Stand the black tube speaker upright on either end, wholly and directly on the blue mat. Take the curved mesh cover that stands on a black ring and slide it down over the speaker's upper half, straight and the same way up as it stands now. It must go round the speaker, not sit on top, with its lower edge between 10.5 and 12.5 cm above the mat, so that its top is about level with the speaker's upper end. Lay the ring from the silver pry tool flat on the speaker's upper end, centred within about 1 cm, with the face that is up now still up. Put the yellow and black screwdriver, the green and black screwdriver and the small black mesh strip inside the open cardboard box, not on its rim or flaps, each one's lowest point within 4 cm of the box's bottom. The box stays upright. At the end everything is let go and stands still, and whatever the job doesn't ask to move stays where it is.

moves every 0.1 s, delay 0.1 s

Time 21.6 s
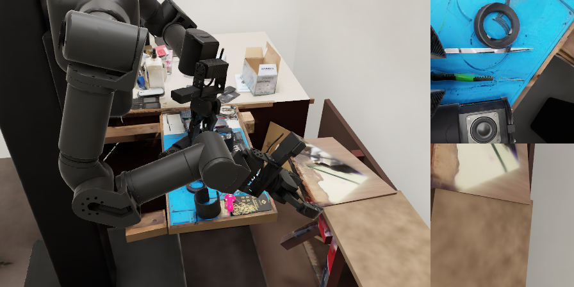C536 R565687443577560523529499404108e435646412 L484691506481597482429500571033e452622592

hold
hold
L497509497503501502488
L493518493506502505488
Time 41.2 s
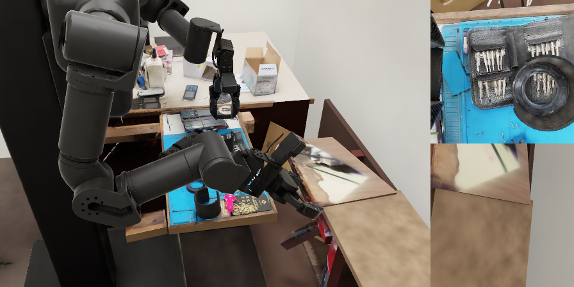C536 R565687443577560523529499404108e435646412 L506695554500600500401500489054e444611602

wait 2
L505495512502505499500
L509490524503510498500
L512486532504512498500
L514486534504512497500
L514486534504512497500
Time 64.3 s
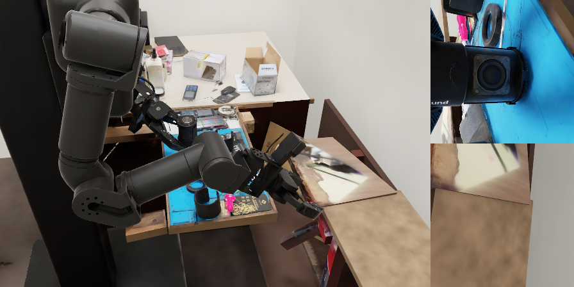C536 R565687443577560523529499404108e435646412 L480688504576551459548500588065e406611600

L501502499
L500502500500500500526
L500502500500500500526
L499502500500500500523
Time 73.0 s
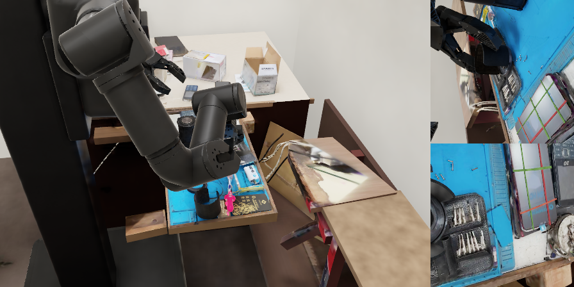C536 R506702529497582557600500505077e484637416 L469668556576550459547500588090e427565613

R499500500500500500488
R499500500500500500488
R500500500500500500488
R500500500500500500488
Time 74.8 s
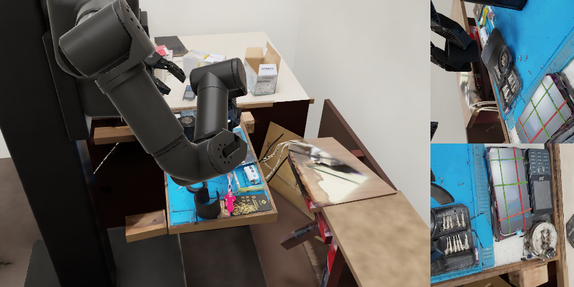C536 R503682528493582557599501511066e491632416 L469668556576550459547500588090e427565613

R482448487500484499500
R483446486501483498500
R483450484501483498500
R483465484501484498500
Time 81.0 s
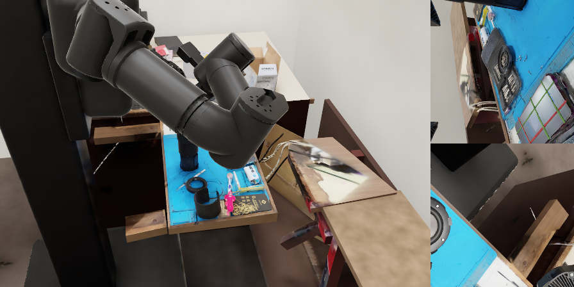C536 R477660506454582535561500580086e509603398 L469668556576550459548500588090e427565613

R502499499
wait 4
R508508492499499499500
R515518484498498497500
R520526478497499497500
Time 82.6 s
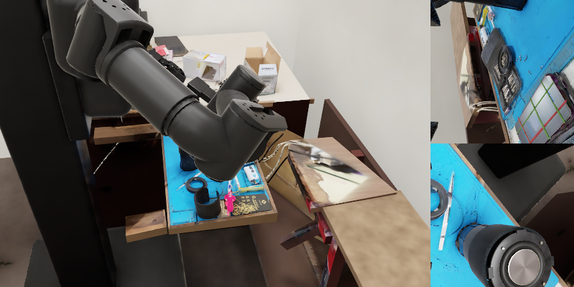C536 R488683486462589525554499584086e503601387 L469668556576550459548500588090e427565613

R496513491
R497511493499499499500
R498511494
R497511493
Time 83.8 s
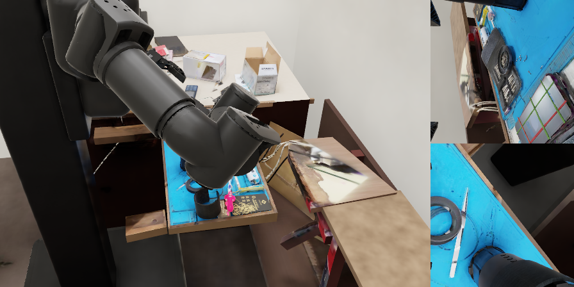C536 R486692480464591523553500585086e500602384 L469668556576550459548500588090e427565613

R499502499
R499502499
R499502499
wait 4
R497509503
R494518505
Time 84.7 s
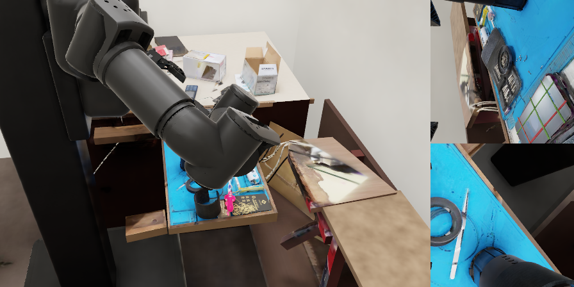C536 R486694480464591523553499585086e500603385 L469668556576550459548500588090e427565613

R490525507
R490528507499499500500
R492525505
R494520503
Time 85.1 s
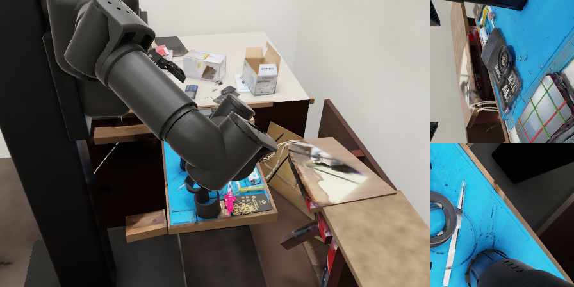C536 R483704483464591522552500585086e500608389 L469668556576550459548500588090e427565613

R497516502
R497513502
R498508501
R498504501
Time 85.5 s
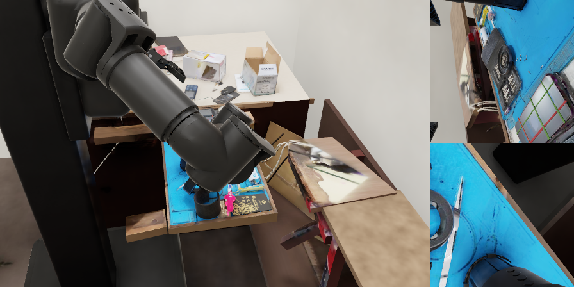C536 R482709483464591522552500585086e500610391 L469668556576550459548500588090e427565613

R499501501500500500494
R499500501500500500494
R499500501500500500488
R499500501500500500488
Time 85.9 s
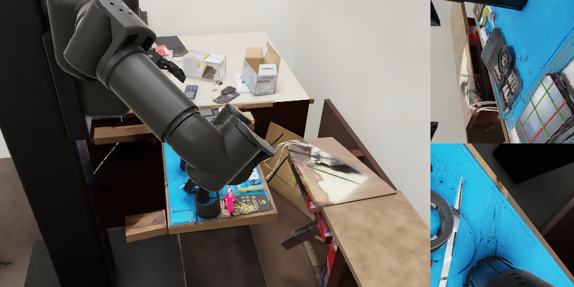C536 R482709483464591522552500585079e500610391 L469668556576550459548500588090e427565613

R499500501500499500488
R500500501500499500488
R500500501500500500488
R501500500500500500488
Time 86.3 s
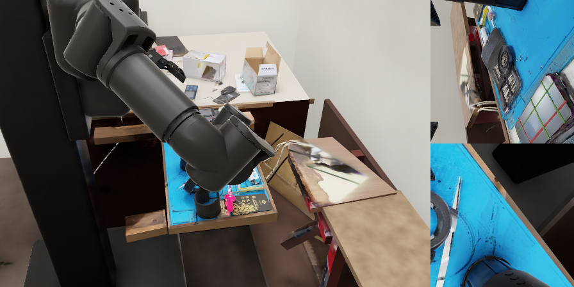C536 R482710483464591521552500585064e500611391 L469668556576550459548500588090e427565613

R500499500500500500488
R500499500500500500494
R500500500500500500494
R501488500500500500494
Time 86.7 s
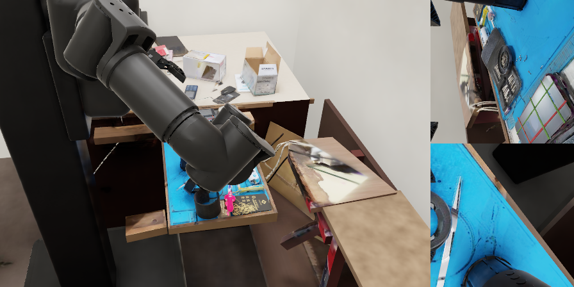C536 R482710483464591521552500585064e500610391 L469668556576550459548500588090e427565613

R501476500500500500504
R502463502
R502456502
R502471502e498493491
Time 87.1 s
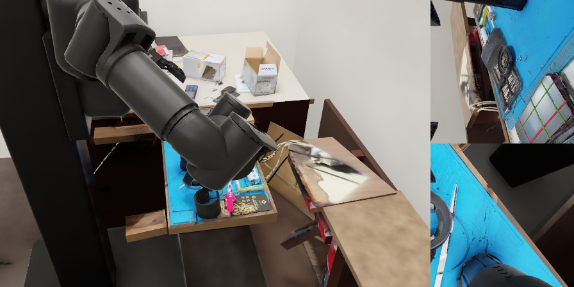C536 R481697483463591521552501585064e501607389 L469668556576550459548500588090e427565613

R503489502e497500496
hold
hold
hold
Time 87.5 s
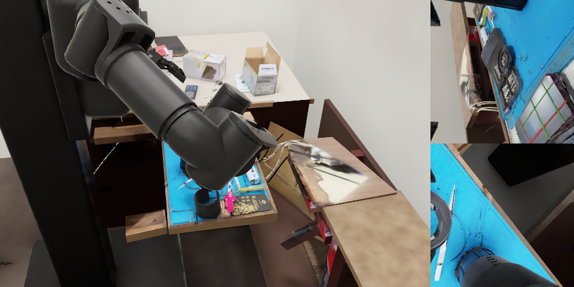C536 R482694483464591521552500585064e501605387 L469668556576550459548500588090e427565613

hold
R500484501
R499468503
R500451507
R501444508
R501442512
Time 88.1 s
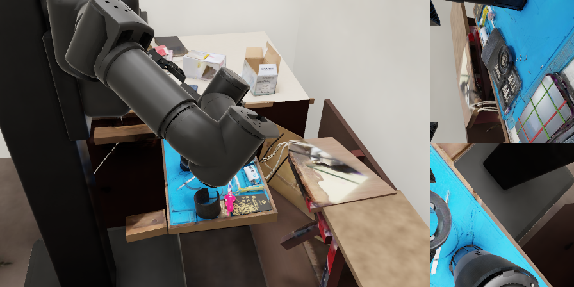C536 R481678484463591521552502585064e503602387 L469668556576550459548500588090e427565613

R500443514
R497457523
R495471530e515506530
R491487531e513512534
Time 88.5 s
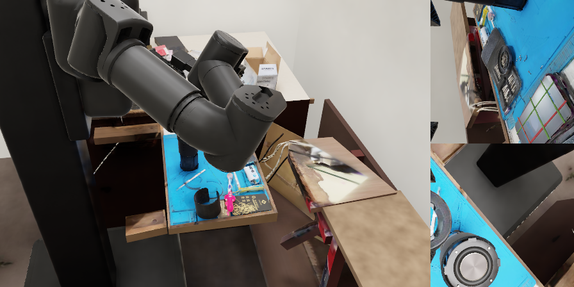C536 R480661492464591521553501585064e508599393 L469668556576550459548500588090e427565613

R490496528
R493501523
R496501513
R496502510
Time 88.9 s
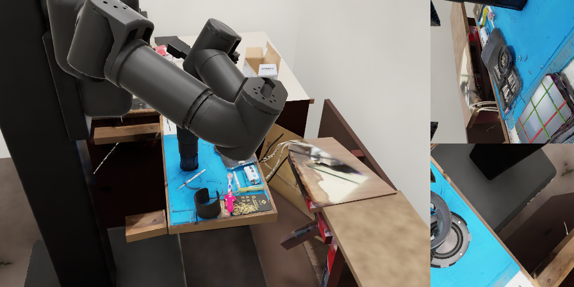C536 R477660500464591521552500585064e511602403 L469668556576550459548500588090e427565613

R497503511
R496503512
R497503509
R497502508
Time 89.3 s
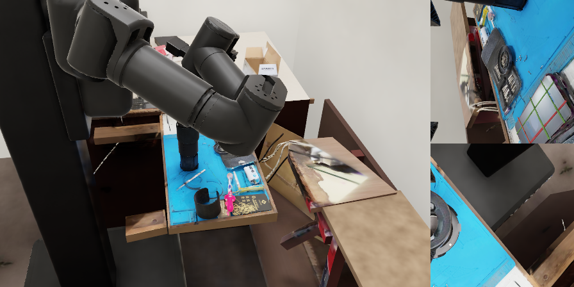C536 R476661504464591521552500585064e512603408 L469668556576550459548500588090e427565613

R497502508
R497502508
R497502507
R498502504
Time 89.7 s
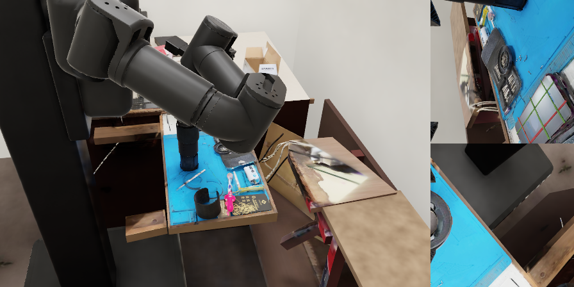C536 R476661507464591521552500585064e513604411 L469668556576550459548500588090e427565613

R499502502
hold
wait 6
R499504500
R499509499
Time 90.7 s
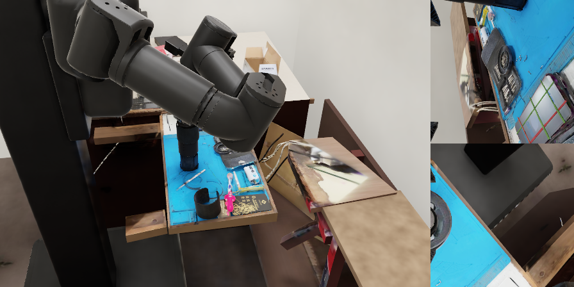C536 R475662508464591522552500585064e513604412 L469668556576550459548500588090e427565613

R499510499
R500509498
R501506499
R501504499
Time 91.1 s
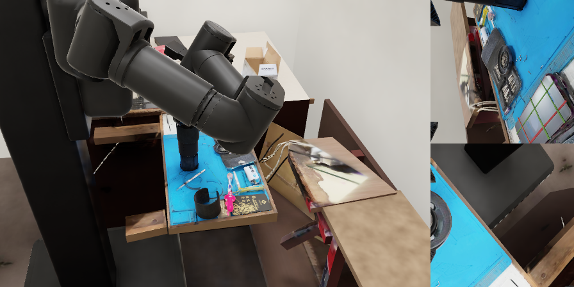C536 R475665507464591521552500586064e512605411 L469668556576550459548500588090e427565613

R501502499500500500520
R500501499500500500520
R501501499500501500517
R501500499500501500507
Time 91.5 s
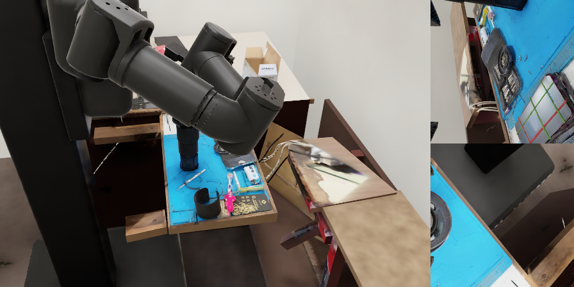C536 R475666508464591522552500585082e512606411 L469668556576550459548500588090e427565613

hold
hold
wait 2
R502491499
R504482498
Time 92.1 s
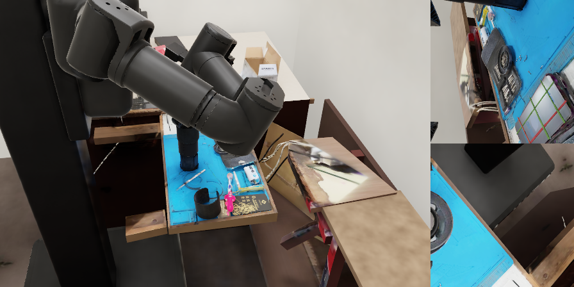C536 R475665507464591521552501585084e512605411 L469668556576550459548500588090e427565613

R508471497
R510465496
R513459496
R513456496
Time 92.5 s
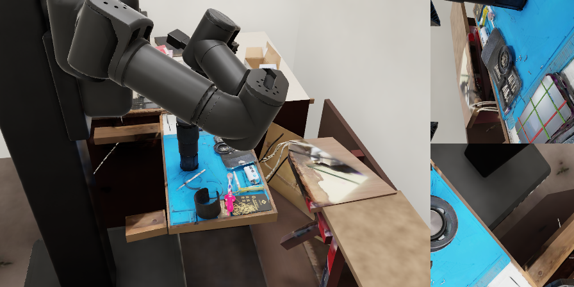C536 R478652505463591521552501585084e514601410 L469668556576550459548500588090e427565613

R509472499
R505490501
hold
hold
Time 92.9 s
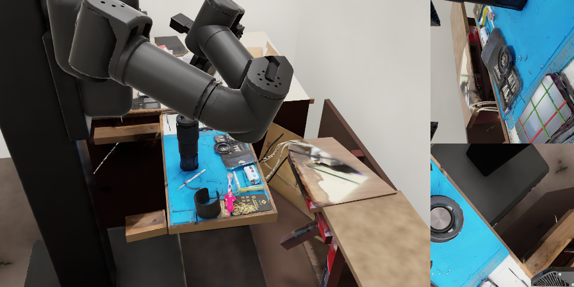C536 R480645504464591522553500585084e515597409 L469668556576550459548500588090e427565613

hold
hold
hold
hold
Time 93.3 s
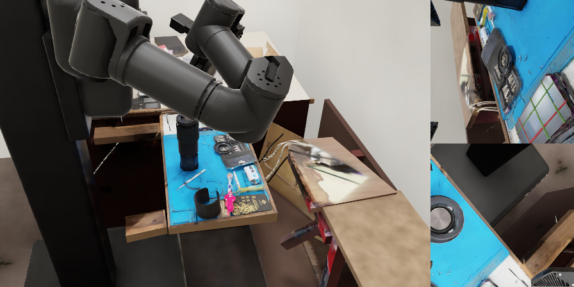C536 R480645504464591522553500585084e515597409 L469668556576550459548500588090e427565613

hold
hold
hold
hold
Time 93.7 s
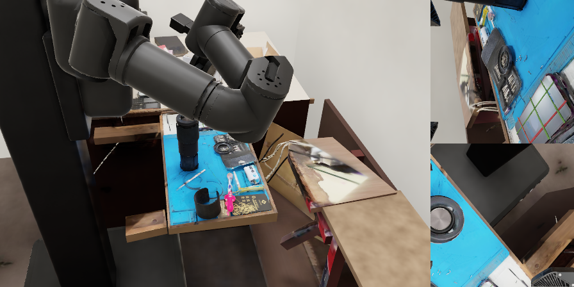C536 R480645504464591522552500585084e515597409 L469668556576550459548500588090e427565613

hold
hold
hold
hold
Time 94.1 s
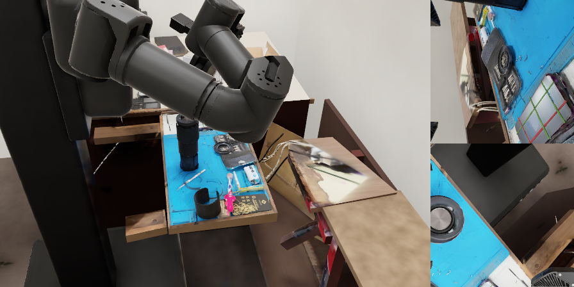C536 R480645504464591522552500585084e515597409 L469668556576550459548500588090e427565613

done
